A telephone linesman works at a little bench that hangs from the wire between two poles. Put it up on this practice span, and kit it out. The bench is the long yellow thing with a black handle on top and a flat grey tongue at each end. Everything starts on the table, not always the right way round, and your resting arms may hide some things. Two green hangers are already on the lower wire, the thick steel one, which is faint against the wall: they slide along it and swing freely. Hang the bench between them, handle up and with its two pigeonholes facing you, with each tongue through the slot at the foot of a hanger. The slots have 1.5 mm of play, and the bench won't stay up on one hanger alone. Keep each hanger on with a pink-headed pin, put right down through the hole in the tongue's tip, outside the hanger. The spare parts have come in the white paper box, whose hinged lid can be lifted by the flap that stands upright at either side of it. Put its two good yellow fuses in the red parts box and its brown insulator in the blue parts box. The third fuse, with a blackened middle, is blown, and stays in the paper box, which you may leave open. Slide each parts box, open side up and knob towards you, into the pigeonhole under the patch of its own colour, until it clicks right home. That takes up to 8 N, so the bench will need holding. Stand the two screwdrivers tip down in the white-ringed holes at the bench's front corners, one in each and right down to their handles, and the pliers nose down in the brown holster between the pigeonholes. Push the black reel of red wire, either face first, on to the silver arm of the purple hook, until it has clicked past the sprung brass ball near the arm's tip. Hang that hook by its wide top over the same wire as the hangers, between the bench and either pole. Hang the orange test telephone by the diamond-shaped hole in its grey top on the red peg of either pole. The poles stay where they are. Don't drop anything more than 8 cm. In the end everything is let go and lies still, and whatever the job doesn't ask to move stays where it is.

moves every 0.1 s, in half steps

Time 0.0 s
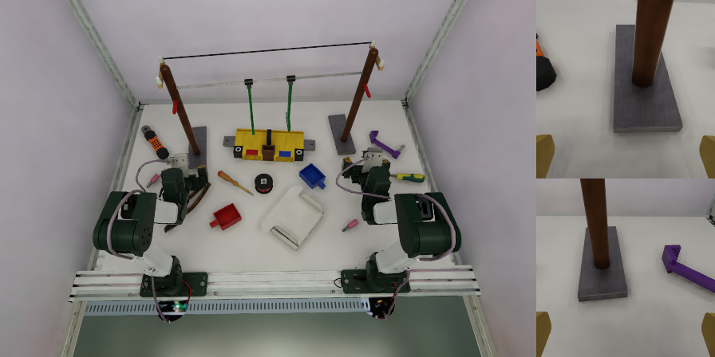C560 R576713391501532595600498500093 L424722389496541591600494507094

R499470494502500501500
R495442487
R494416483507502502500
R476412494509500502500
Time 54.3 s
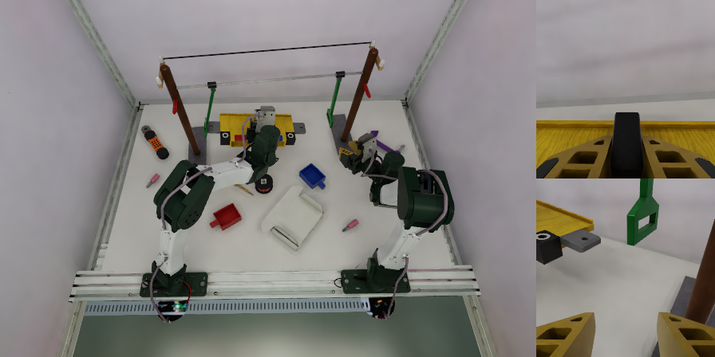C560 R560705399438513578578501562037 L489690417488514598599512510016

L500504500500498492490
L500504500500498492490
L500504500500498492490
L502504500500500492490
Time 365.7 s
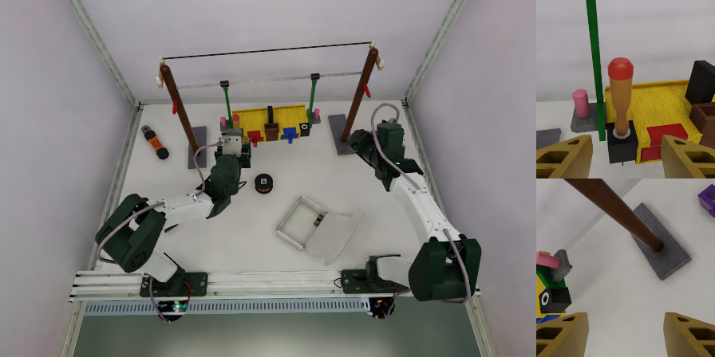C560 R569687389486560579574559468045 L472684392507507599600497493043

R590528471456554505500 L489486488
R588532465454556506500 L489486490
R588540463454554506500 L491486490
R589542459454554506500 L491486490
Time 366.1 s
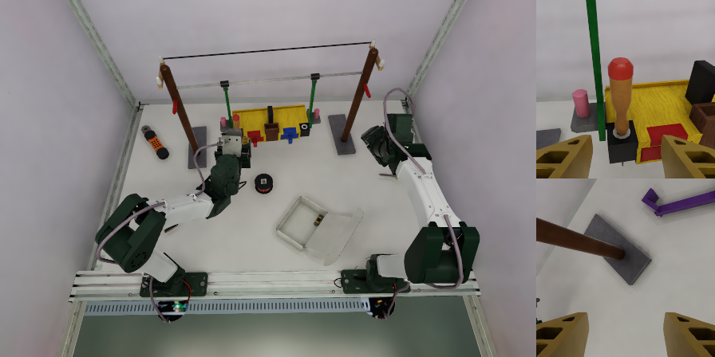C560 R581689389500573568561554442045 L472684392507507599600497493043

R588548457454554506500 L491486488
R584552456454554506500 L489486490
R581556454453554504500 L491486490
R579558453453552504500 L491486490
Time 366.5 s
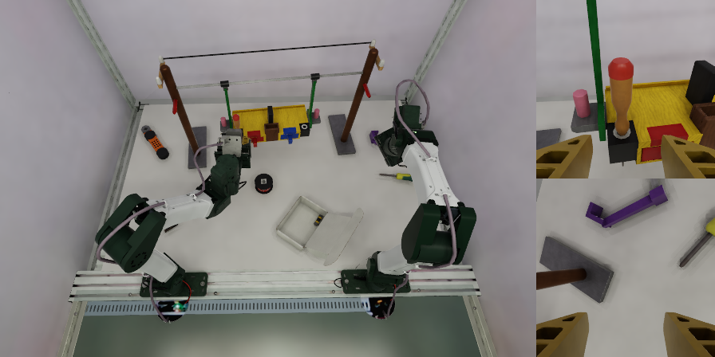C560 R592696388509585552543544421045 L472684392507507599600497493043

R578558451453552504500 L491486490
R578556449453552504500 L491486490
R576554450453552504500 L491486490
R573552446453550504500 L491488490
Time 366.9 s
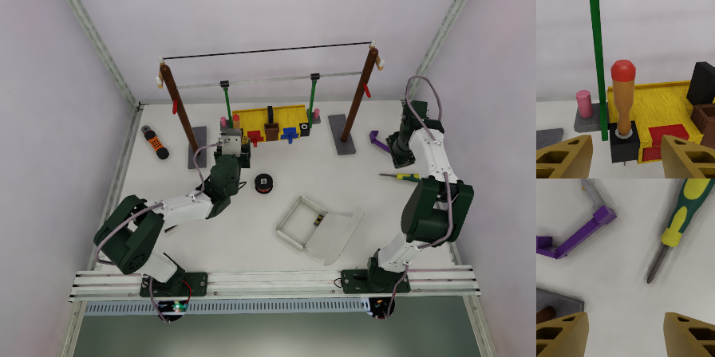C560 R603704387514593534521530407045 L471682391506507600600497494043

R569552445452548504500 L494492493
R564550442450548507500 L495500497
R562550443450548507500 L498504499
R555546441452546506500 L500504498
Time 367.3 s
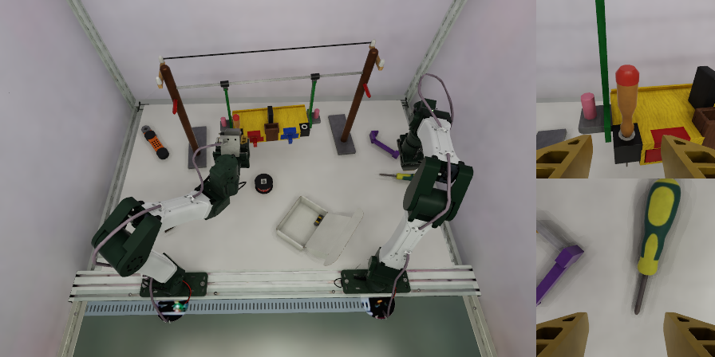C560 R613712387514598516499516401045 L471682391505507600600497495043

R540534440458536505500
R525528446467524500500
R515524455475516498500
R513524462481512497500
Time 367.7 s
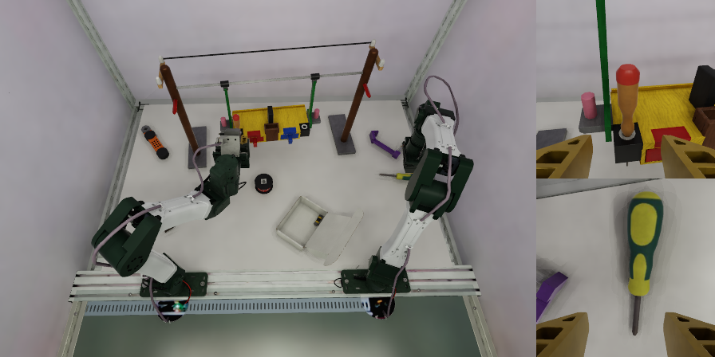C560 R617717386512599508489509401045 L471682391505507600600497496043

R514526465483510496500
R515526469484508494500
R515526471486508493500
R515528471486508493500
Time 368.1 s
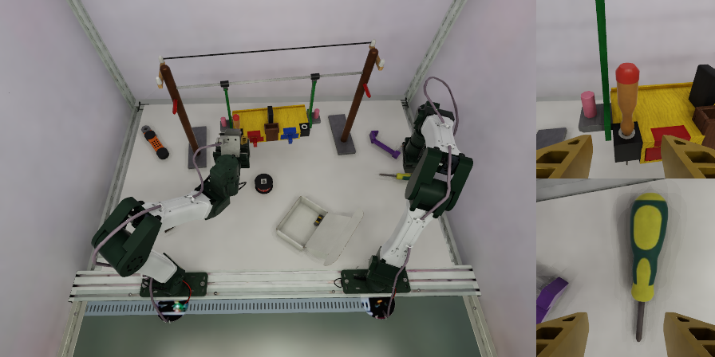C560 R618718387513599508488510401045 L471682391505507600600497496043

R515530469486508493500
R516532467484508494500
R513530464482508494500
R513526462483508496500
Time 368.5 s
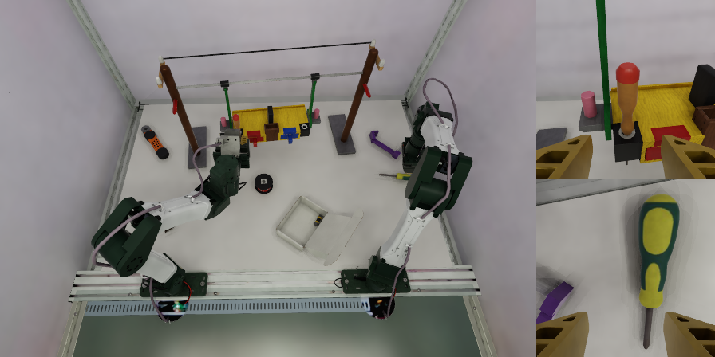C560 R619720388513599510487511402045 L471682391505507600600497496043

R510522460483506496500
R510520458483506496500
R509518456481506497500
R508518457481506497500
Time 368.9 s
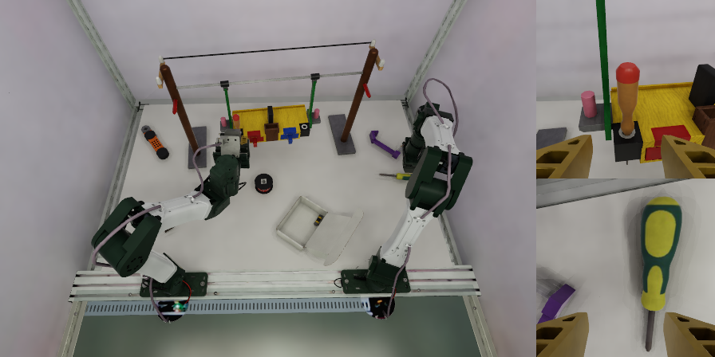C560 R619720389513599510487512402045 L471682391505507600600497496043

R508518457481506497500
R508518457481506497500
R508518457481506497500
R508518457481506497500
R506518457481506497500
R501514465483504498500
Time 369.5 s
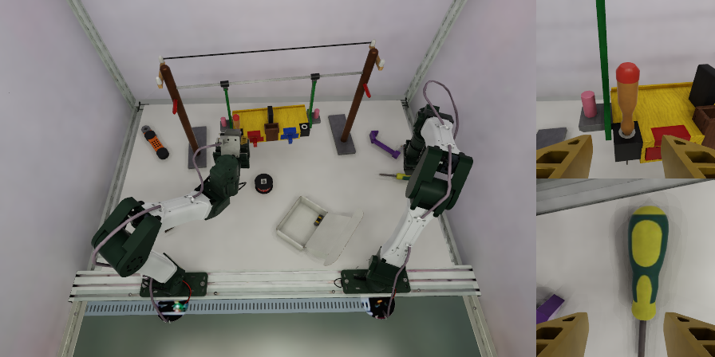C560 R620722386515599506485508402045 L471682391505507600600497496043

R497506474487502499500
R497502480492500500500
R496502483492500500500
R496500483494500501500
R496500484494500501500
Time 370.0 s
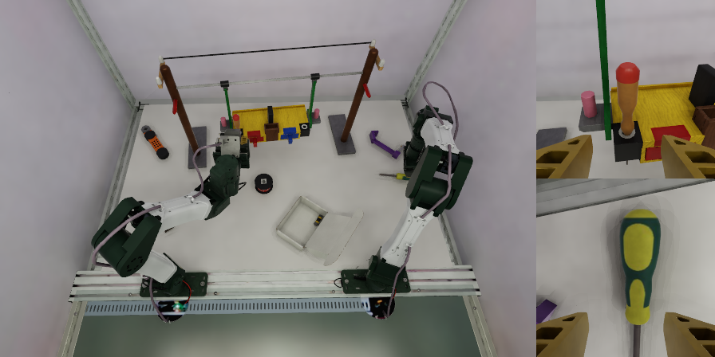C560 R620723385516599504484507401045 L471682391505507600600497496043

R494500485494500501500
R495498487
R497498486
R497498486
R495498487
R495498487
R497498486
R495498487
R493518481492500502500
R492534477493498504500
R493534479493498504500
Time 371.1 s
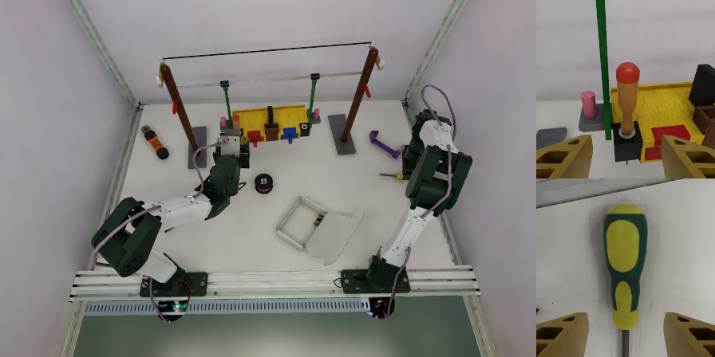C560 R619726382514599500484502401045 L471682391505507600600497496043

R498532492
R501526506
R502528508
R500526508
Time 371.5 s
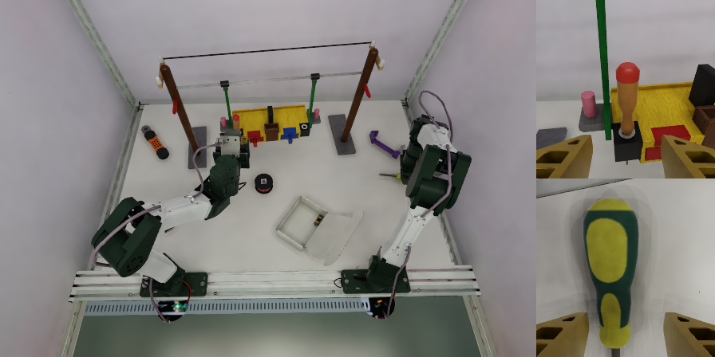C560 R619730381514599499484501401045 L471682391505507600600497496043

R502522510504498499500
R502520510
R502518510
R502520508504498499500
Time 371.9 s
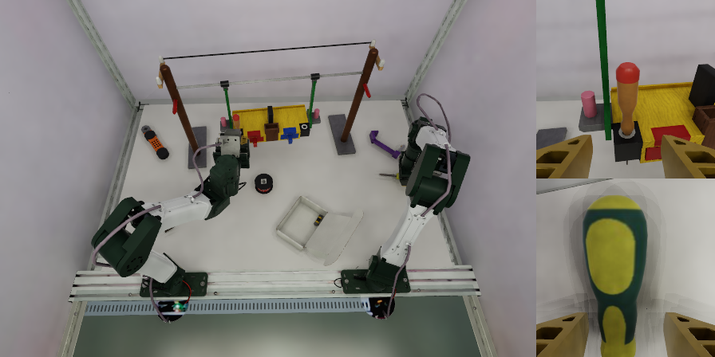C560 R620733382514599500484502401045 L471682391505507600600497496043

R500516508
R500510506
R500506506
R499502504
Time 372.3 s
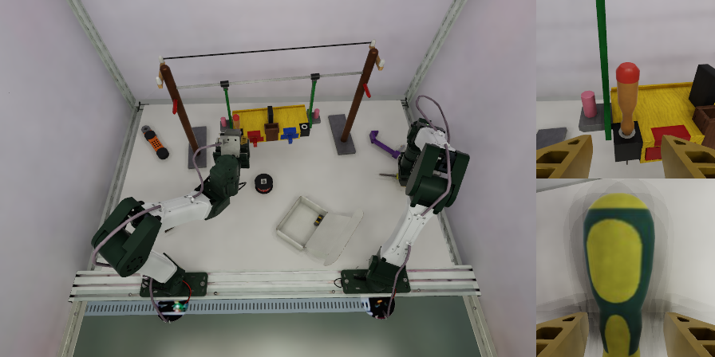C560 R620735382514599501484503401045 L471682391505507600600497496043

hold
hold
R499502502502498500460 L517514510500516502500
R499502502502498500460 L534526518501534504500
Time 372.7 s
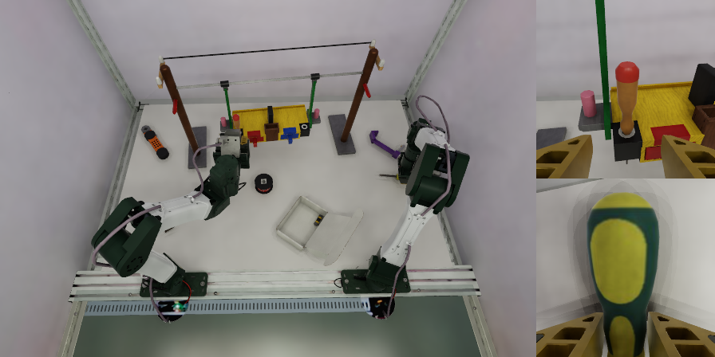C560 R620735383515599501484503401024 L471682391507507600600497494043

R499502502502498500476 L548530519503548503500
R498502500502498500478 L560532518505558503500
R498500500502498500478 L570520515507562502500
R498502500502498500478 L578504515513564501500
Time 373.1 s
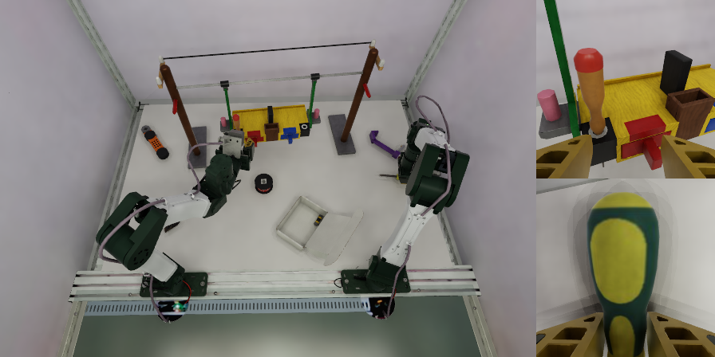C560 R620735383515599501484503401024 L477686393528508596596496472043

R495472503504496499490 L571494513514558498500
R493442506505494497490 L565488512514554498500
R490412509507494494490 L561480511516548498500
R490406509507494494490 L551472512516538498500
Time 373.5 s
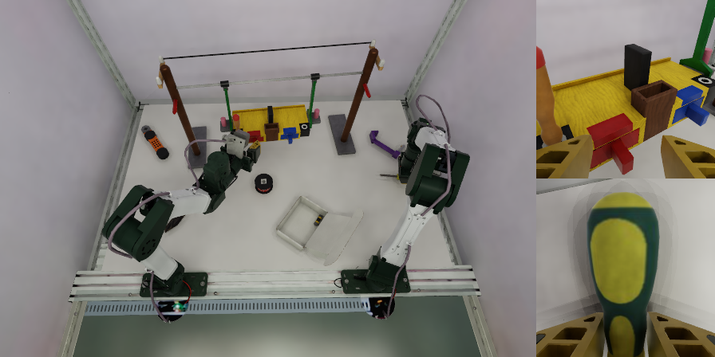C560 R620733383515599500484503401024 L483689393548507587588496452043

R474392513519484485490 L553478513516544498500
R453388510527474477490 L557488512516550498500
R434400509532466471490 L560504516512556499500
R434416517537462468490 L565516510508560500500
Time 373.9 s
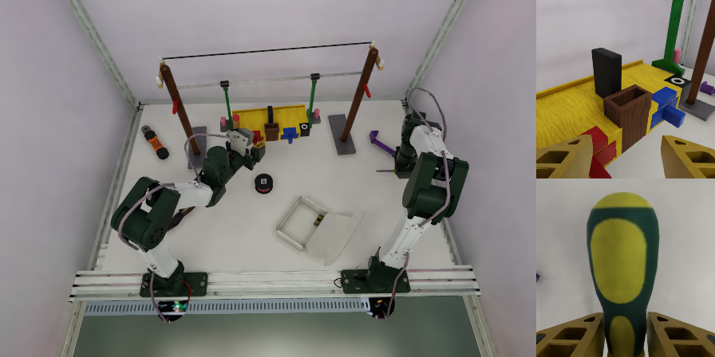C560 R612722382522597511496512401024 L489690395564505577577495436043

R443432527541462465490 L565512496506562499500
R449436534544462464490 L563506486508562498500
R448430540548462463490 L546498484508546498500
R447422544553464464490 L531494492510532498500
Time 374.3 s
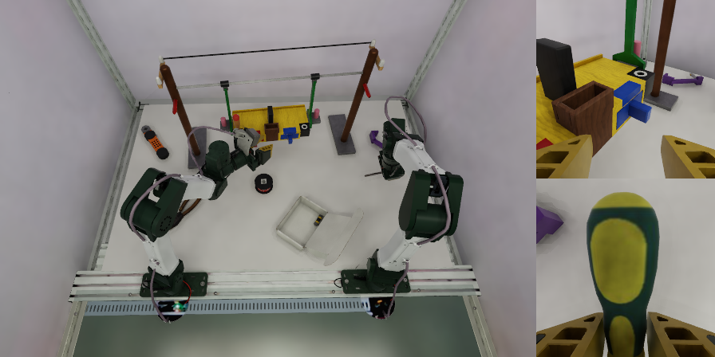C560 R600719382530591528517524404024 L495693393580506560560493421043

R446416547553464464490 L518492497510518498500
R446414547553464464490 L512492505510512499500
R445414545553466466490 L509494510510510499500
R442412542555466465490 L507494511508508500500
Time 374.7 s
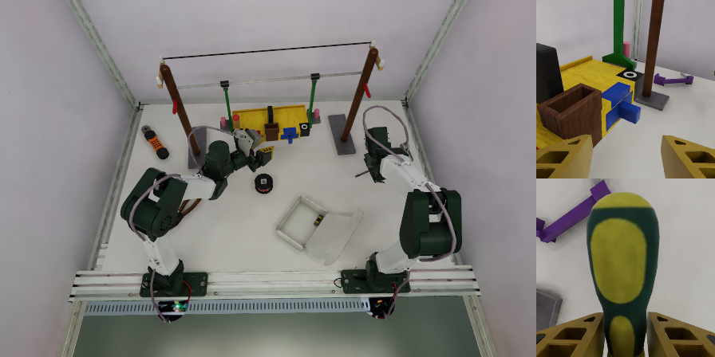C560 R590714384535580548539534415024 L496693392582505557557493418043

R442410540556466467490 L507494511508508500500
R440406540556466467490 L505494513508506500500
R438402541558468469490 L505494513508506500500
R438400539558468469490 L505494513508506500500
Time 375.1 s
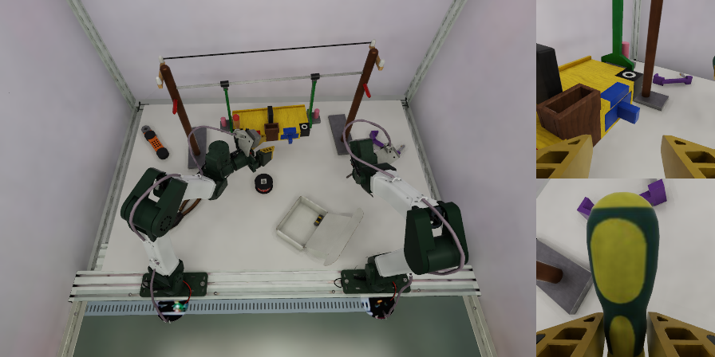C560 R581710385534568565558539428024 L496693392582505557557493418043

R435398535559468471490 L505494513508506500500
R434394533559468471490 L505494513508506500500
R434390531559468473490 L505498511508506500500
R431386530560468474490 L503500505506504500500
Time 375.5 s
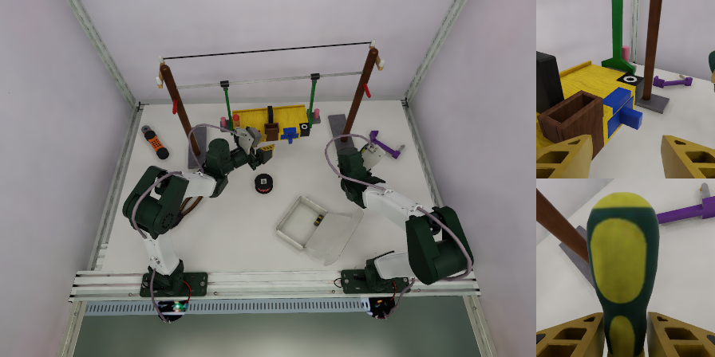C560 R569706387528551582578538450024 L497692394583503555555495417043

R429398529558466475490
R425410530553464474490
R420408527554462476490
R416406526554460478490
